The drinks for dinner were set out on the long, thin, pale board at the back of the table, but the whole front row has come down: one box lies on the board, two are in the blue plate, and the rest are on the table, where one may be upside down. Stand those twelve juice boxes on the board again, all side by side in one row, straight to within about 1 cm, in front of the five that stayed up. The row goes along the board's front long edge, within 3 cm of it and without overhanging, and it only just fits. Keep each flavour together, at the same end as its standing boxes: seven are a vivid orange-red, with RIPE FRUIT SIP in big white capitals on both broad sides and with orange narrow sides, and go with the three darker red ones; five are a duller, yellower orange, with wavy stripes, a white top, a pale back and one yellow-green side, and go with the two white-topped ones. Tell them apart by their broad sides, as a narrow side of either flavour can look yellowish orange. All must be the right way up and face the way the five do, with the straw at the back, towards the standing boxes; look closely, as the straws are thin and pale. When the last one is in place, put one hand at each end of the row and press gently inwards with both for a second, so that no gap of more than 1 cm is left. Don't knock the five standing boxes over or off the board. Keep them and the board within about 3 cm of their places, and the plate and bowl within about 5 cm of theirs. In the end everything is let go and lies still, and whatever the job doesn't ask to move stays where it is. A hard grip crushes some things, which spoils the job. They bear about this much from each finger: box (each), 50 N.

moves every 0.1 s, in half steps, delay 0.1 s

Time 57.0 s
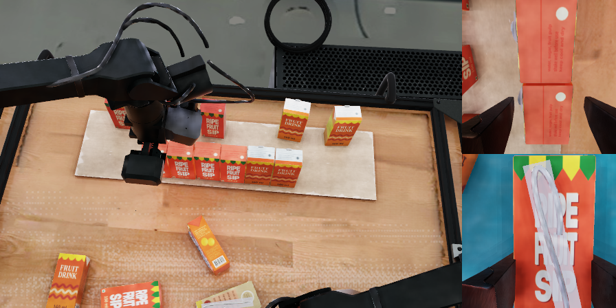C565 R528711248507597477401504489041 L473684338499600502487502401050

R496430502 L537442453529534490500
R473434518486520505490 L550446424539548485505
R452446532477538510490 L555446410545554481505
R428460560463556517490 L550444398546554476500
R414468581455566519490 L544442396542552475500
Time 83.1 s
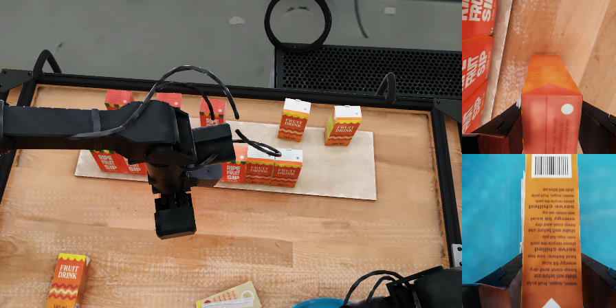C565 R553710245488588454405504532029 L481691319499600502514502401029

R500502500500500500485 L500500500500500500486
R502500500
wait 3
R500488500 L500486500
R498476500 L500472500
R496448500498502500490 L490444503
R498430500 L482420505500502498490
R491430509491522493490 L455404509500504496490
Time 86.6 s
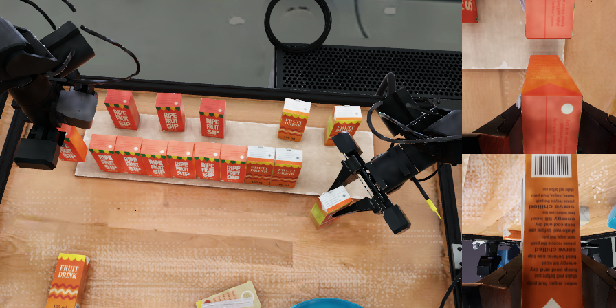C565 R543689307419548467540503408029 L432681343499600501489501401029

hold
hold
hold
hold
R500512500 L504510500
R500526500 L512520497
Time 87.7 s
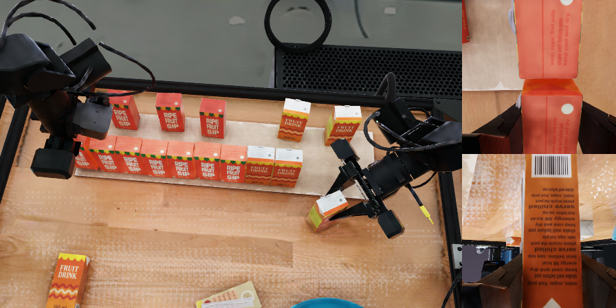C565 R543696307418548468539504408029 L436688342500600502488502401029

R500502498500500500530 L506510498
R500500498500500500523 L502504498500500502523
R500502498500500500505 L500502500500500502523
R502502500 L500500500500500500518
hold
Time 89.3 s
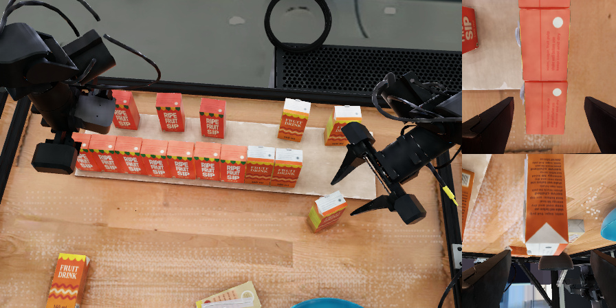C565 R549686309430564469542502409058 L440681342500600502488502401051

R502474506525504456500 L604478474507484491523
R504478506518506473500 L618488463509482489523
R502488502509504487500 L622494447507482485514
L620494439505482486500
L613494427503482484500
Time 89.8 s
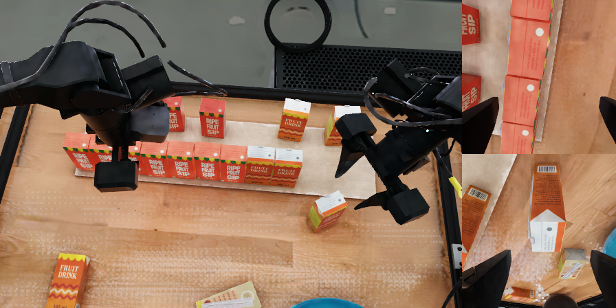C565 R550681311451585482541504409058 L466676333507599510503510401073

L606494418503482482500
L597498408499484484500
L593498403497484484500
L582502395495484484500
L574506392495486484500
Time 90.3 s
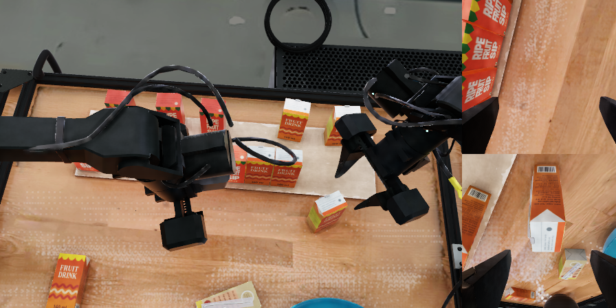C565 R550681311451585482541504409058 L491675311519597513518509402073

L564522389493486488500
L556536389493486492500
L544548394494488496500
L537554401494488500500
L522544424496492500500
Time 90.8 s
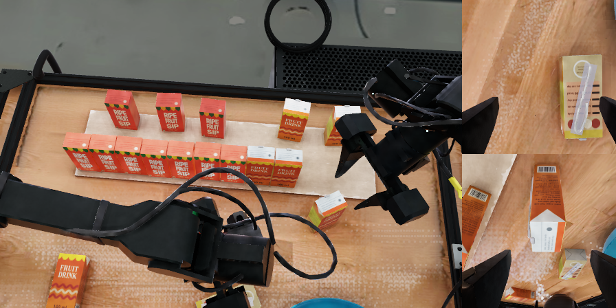C565 R550681311451585482541504409058 L504683284524596511530503405073

L514530449496494500500
L504516480
L504504494
hold
hold
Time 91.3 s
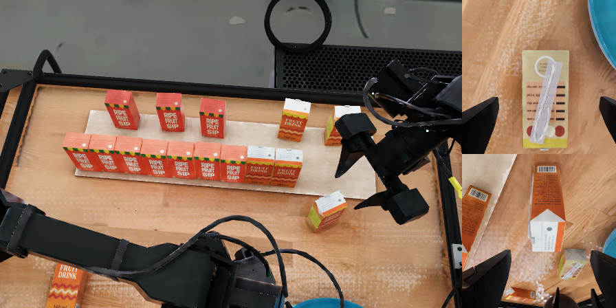C565 R550681311451585482541504409058 L507689276524597510533502406073

hold
hold
R496512498 L502514502
R490524499 L508526501
R484542495 L512546503
R479554494500502500500 L516558505
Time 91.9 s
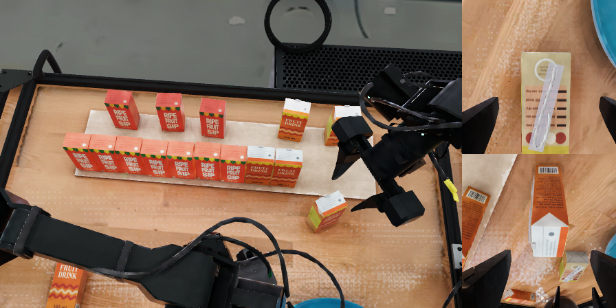C565 R549685311451585482541504409058 L508692276524597510534502406073

R477552492 L516560505
R477546490 L514554505
R483532491 L510538503
R490524495 L506526504
R496510498500500500460 L504510500502502500460
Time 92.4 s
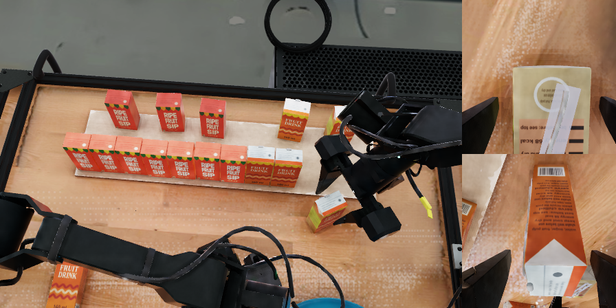C565 R544695308451585483540504409058 L510705277523597510534502406073

R498504498498500500460 L502502500502502500460
R500502498498500500468 L502500500500500500470
R500502500500500500484 L502500502500500500487
R500500500500502500485 L500498500500500500489
R500500500500500500486 L500498500500500500489
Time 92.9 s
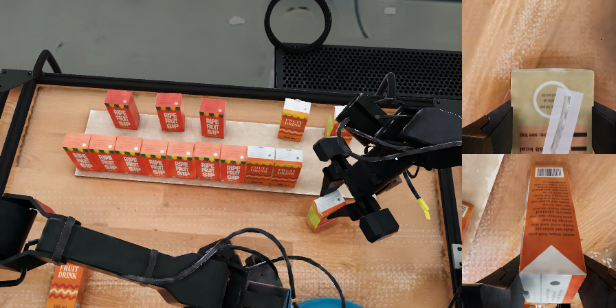C565 R544696308451585482540504409029 L511706277523597511533503406043

R502502500500500500486 L500500500500500500489
hold
hold
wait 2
R500486500 L500486500
R500472500 L500472500
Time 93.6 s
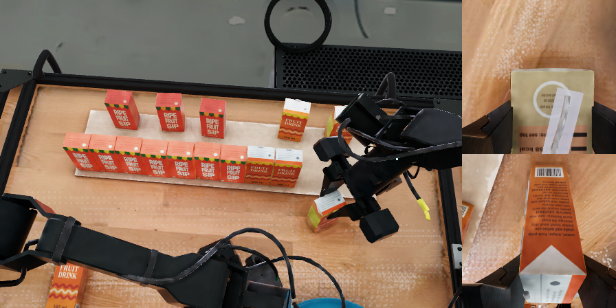C565 R544696308451585482540504408029 L511706277523597511533503406043

R497452518502512500490 L500444500
R496440532500524500490 L500426500
R499452568500550502490 L500434500
R499470596500570502490 L498454500
R503484590500562502490 L498478500
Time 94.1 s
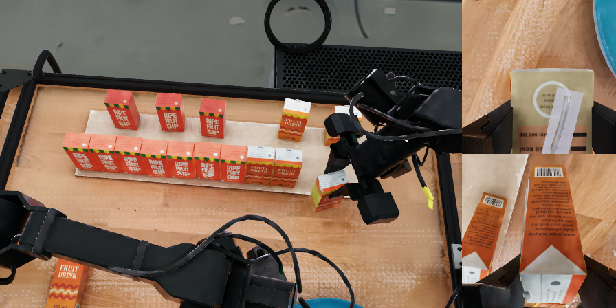C565 R543686318449586494517504402029 L511693277523597511533503406043

R501488566500546504490 L500492500
R500496530500520504490
R499498508500506502490
hold
hold
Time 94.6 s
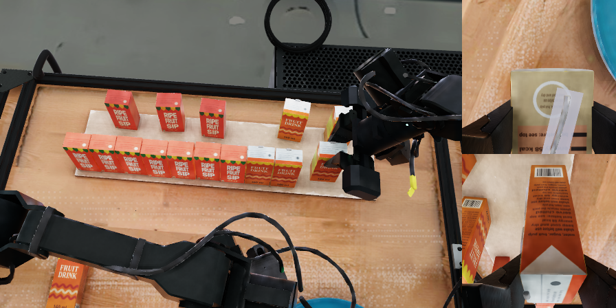C565 R542685329449586509490505401029 L511691277523597511533503406043

hold
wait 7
R494510500 L499492516494486498490
R488520501 L499484534486474497490
R482534499 L493466569470448496490
R478542500 L489450593460430495490
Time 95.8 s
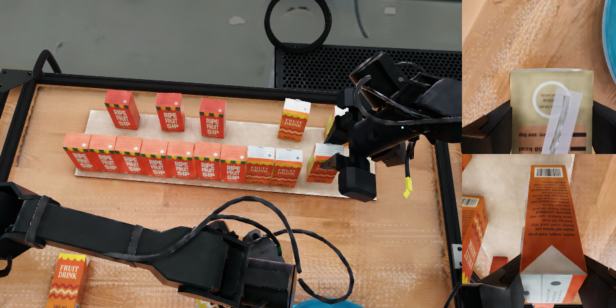C565 R541688329449585509490505401029 L510689283523597507545496411043

R480534500 L482440608451416494490
R486522501 L474438610449412494490
R492512501 L466436605447412494490
R494508500 L460436603447410494490
R498506500500500500523 L455436594447416494490
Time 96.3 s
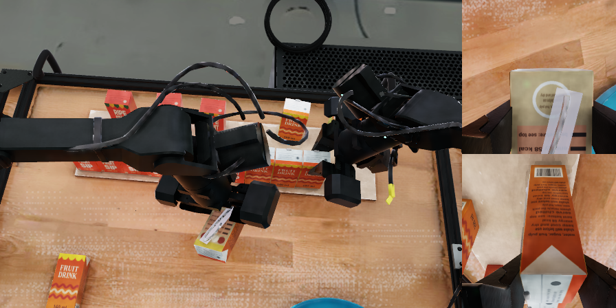C565 R537694329449585509490505401029 L500673314532594486592466483043

R500504500500500500523 L453438588447420494490
R502502500500500500517 L463454561462444495490
L471468540474462496490
R508492497 L487486515488484499490
R512482497 L496496504496496500490
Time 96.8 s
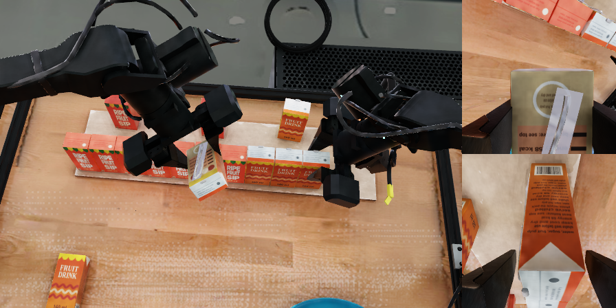C565 R537694329448585509490505401050 L490664327544587478586465536044

R518464497502500496500
R524448496504498494500
R503442492519490485500
R483444487530484474500
R456438479548476466500
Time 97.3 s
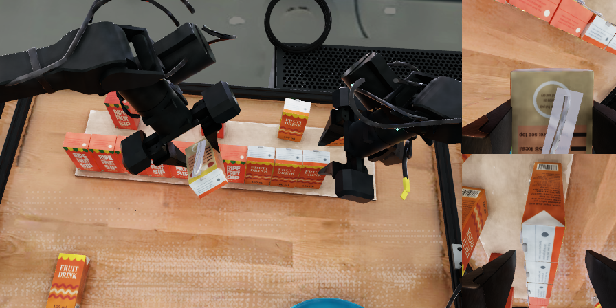C565 R539683328454588514495513401050 L490664327544587478587466535044

R444432474555474464500
R437420461562472467500
R438408455564474471500
R442402446563476479500
R445400440559476485500
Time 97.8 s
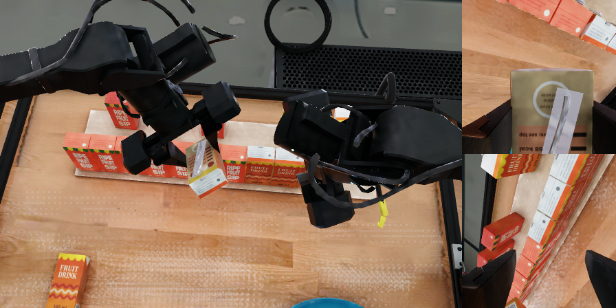C565 R526665321471582549528556422050 L490664327544587478587466535044

R433420443549480488500
R422442448543484489500
R406480455531488488500
R398504458523490488500
R421514470515494491500
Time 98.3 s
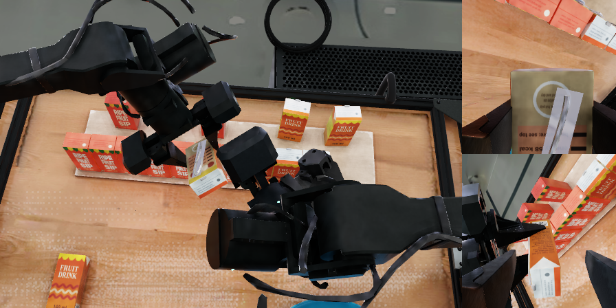C565 R506651310468562571545576454050 L490664327544587478587466535044

R448514478512496493500
R477508492506498496500
R494504498
hold
hold
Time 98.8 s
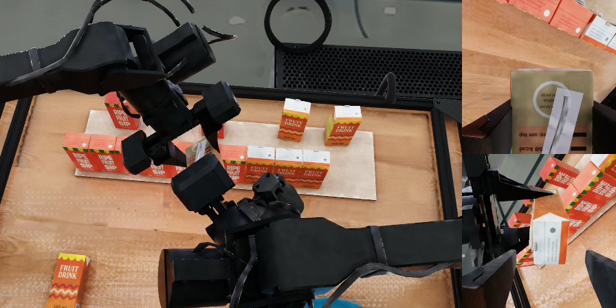C565 R497653307468559575550577460050 L490664327544587478587466535044

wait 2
R497506508
R493512515
R490520527
R488526533502500498500
R489526535
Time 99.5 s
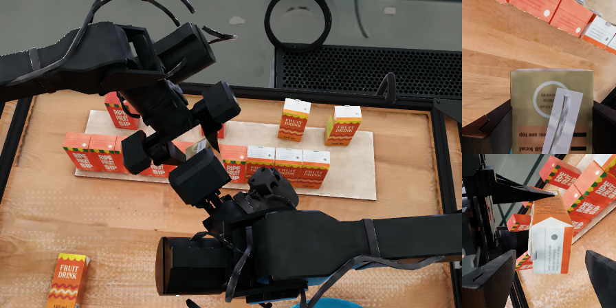C565 R496656310469559575550577461050 L490664327544587478587466535044

R488524531
R492518523
R493514515
R496508506500500500463
R498504502500500500463
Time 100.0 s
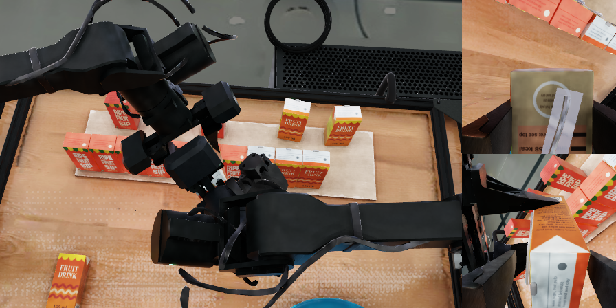C565 R494661317469559575551577461044 L490664327544587478587466535044

R500500500500500500475
R500498500500500502485
R500498500500500502486
R500500500500500500486
hold
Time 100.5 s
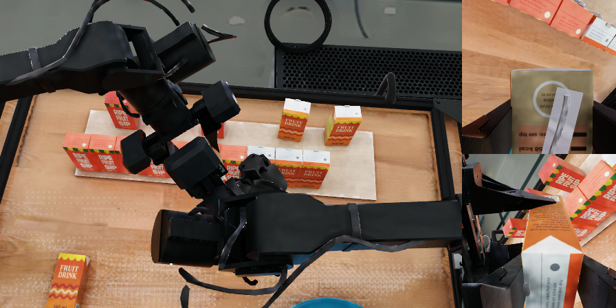C565 R494662317469559575551577461029 L490664327543587478587466535044

hold
L500500500500500500529
L500500500500500500529
L500500500500500500522
L500500502500500500505
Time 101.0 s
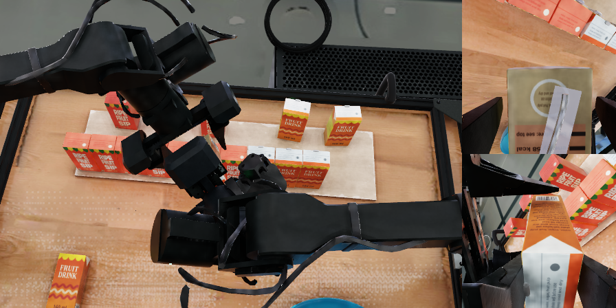C565 R494661317469559575551577461029 L490664327544587477587465535069

hold
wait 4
R502496494 L494490502
R503490486 L488478505
R510482479498500500490 L472458506
R518476477496502500490 L462442507
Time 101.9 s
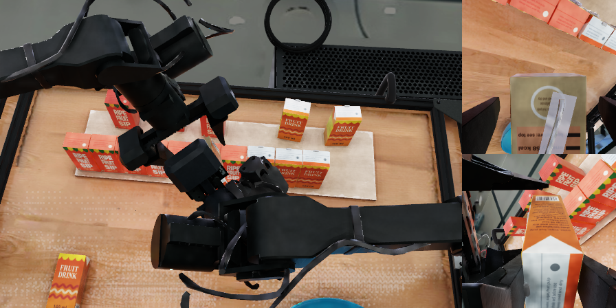C565 R494660315469559574551576461029 L489661328544587477587466535071

R545482507488508497490 L447444484502502500500
R569490537480514496490 L435458461504504502500
R597502559469520494490 L425488434506506504500
R613510564466522497490 L420510420506506506500
R625518555462522499490 L431542413509508515500
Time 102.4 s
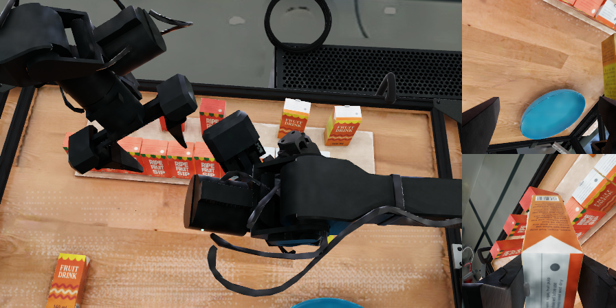C565 R511657320479571567548567443028 L474652319542588479589466531071

R628520546462524499490 L443560412510510521500
R630522526460526501490 L445574412512512527500
R633524512458528505490 L445578414514512529500
R632530494457530509490 L436582421520514531500
R629532482455532511490 L428580427524516528500
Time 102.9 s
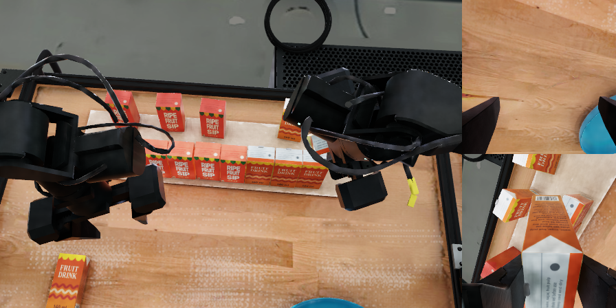C565 R544662326490590542529543414028 L459667297520597486597482518071

R593550485457530513490 L417578438530518526500
R560564493461530517490 L412576447534520523500
R517586517467528517490 L407570461537522517500
R491596535471526516490 L406566473539522515500
R484580533479518514490 L429546487531518508500
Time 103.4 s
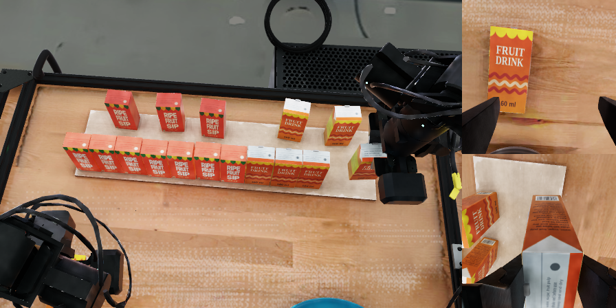C565 R560676324486598513500513401029 L438684283501599513600500497071

R490556521485512509490 L452530498522514504500
R495526510492506505490 L478514502510506501500
R498508502 L492504501
hold
hold
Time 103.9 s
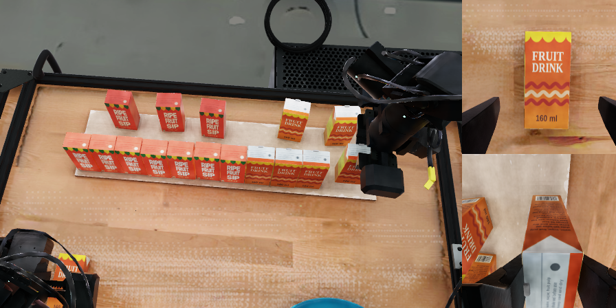C565 R558686328481598506491504400029 L430688282500597526599503490071

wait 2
R494510500 L500514494
R488520501 L501526488
R480534502 L501548482
R478540500 L500564478
R480532500 L501566488500502500500
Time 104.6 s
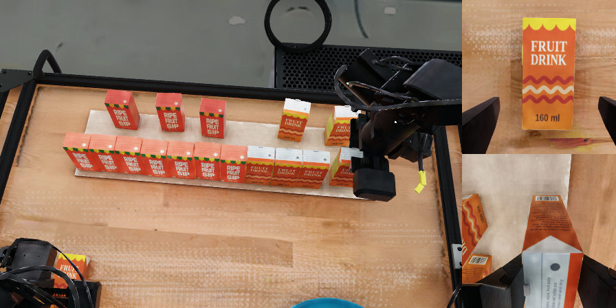C565 R555690328481598505491504400029 L430695280500597526599503490071

R486520501 L502558500
R490512501 L500542506
R494508500 L500530506
R498504500500500500522 L498514506502500500460
R500502500500500500522 L500504502502500500460
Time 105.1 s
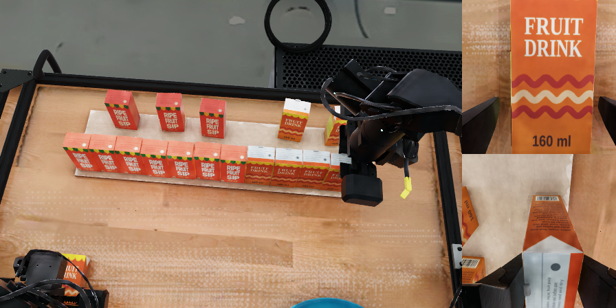C565 R552694328481598505491504400031 L430706279501597525599502489066

R500502500500500500517 L502500500500500500472
L500500500500500500485
L500500500500500500485
L500500500500500500485
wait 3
R502490500
R504478502
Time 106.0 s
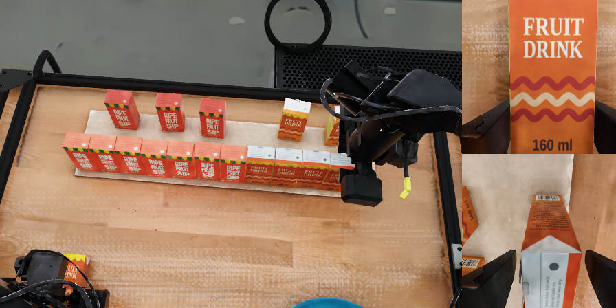C565 R552694328481598506491504400050 L430707280501597525599502489047

R504456500502496502500 L500486500
R506442496502492502500 L500474500
R487440489507470510500 L504450500
R471444484511452517500 L508432497498504498490
R452452476518430523500 L538444493493518492490
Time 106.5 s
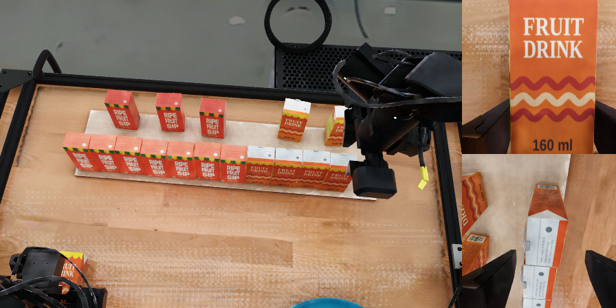C565 R551683327476597506504507400050 L431700279501597525599502489047

R444456470524416526500 L566466491491532487490
R439456463530410530500 L606486494492550475490
R441454460533412532500 L630498496495560466490
R447454458534414531500 L641494507505564460490
R448450456536416531500 L638486518513562457490
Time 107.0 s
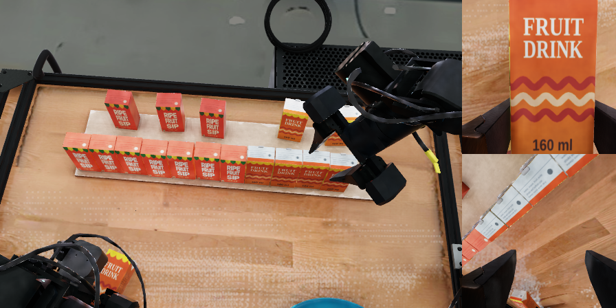C565 R538673320450587498563535431050 L453695278525596515587484454047

R452448453541418533500 L633474534525558456490
R454446451543418535500 L630466544533554455490
R458454451543426533500 L621452559543546457490
R460462453540434531500 L611446568549542458490
R457492461528458522500 L594440575555534460490
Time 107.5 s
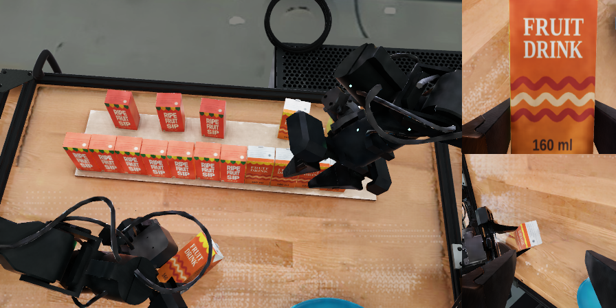C565 R525661310432572483573569500050 L486687288564576514547477415047

R452516474517474515500 L582438576557528462490
R461528483506490506500 L555450560546518474490
R473526490 L535464541533510483490
R488514495 L515482519514504493490
R496506500 L505494508
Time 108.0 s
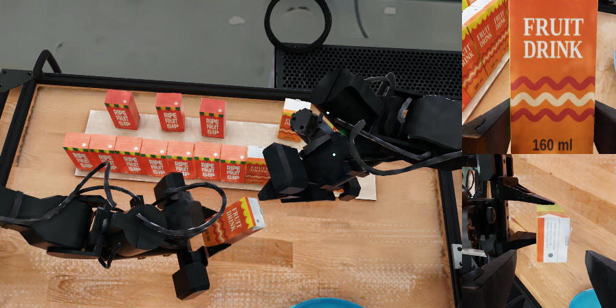C565 R516665305429567479565574519050 L501675300582552524526503403047

hold
hold
L502496500
L502496500
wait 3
R494508498
R486516495 L500502498
R475530492498502500500
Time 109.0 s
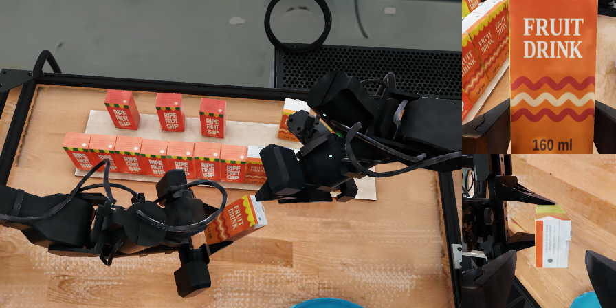C565 R515666305429567479565574519050 L501675301583551523526503403047

R469538490
R467536490
R469532492
R478524496
R484518497
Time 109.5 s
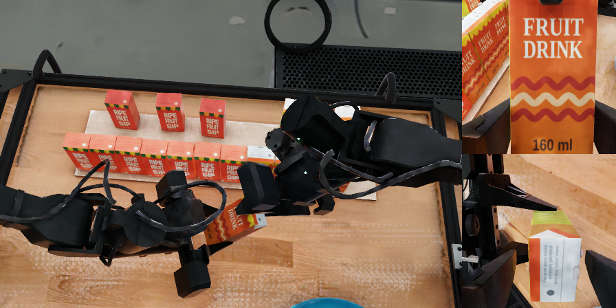C565 R507675303429567479565574519050 L501675301583551523526503403047

R492508499500500500463
R496504500500502500463
R500500500500502500476
R502502500500500500484
R502502500498500500485
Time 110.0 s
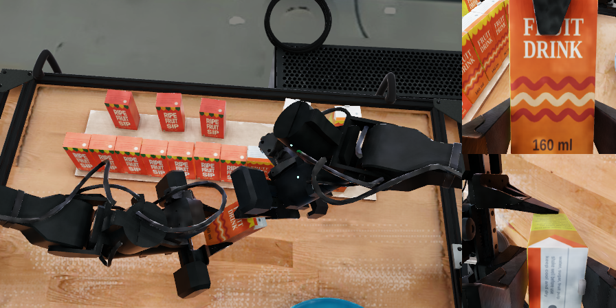C565 R506676302429567479565574518029 L501675300583551523525503403047

R502502500500500500485
hold
hold
L500500502500500500526
L500500502500500500526
